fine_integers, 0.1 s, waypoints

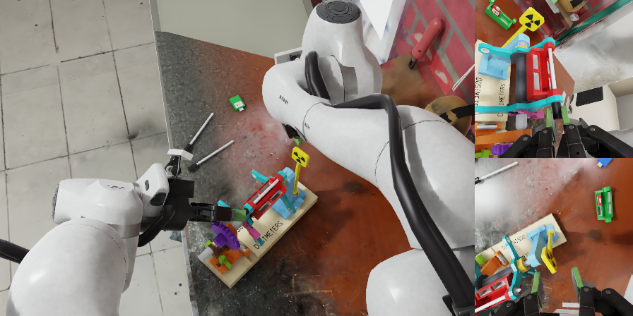R 571 -234 258, -1 3 -100, 17 -99 -3, 43. L 447 -53 223, -10 -89 -44, -51 -33 80, 13. Camera 2 62 1208, 50 -13 -86, -25 -97 0
57109,-23401,25789,-31012,-2595,55,4305,44713,-5254,22321,19414,-5947,2383,1339

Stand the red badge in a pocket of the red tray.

59046,-25401,24275,-30658,-5163,-59,4357,44773,-5207,22387,19535,-5959,2299,0
